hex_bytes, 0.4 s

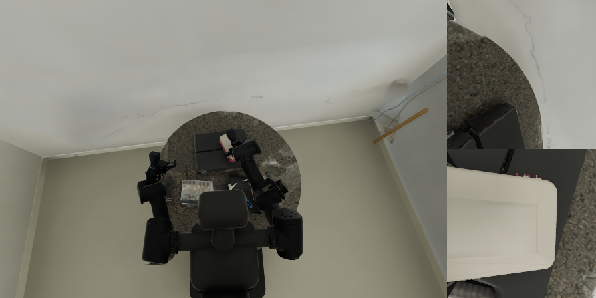R 41 1276 497, -18 92 36, 89 0 46, 98. L -353 1223 440, 21 55 81, 97 -2 -24, 107. Camera 1385, -1 93 37, 100 2 0

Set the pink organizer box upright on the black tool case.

8B99A585770781BA3B3FF800800800800800800000
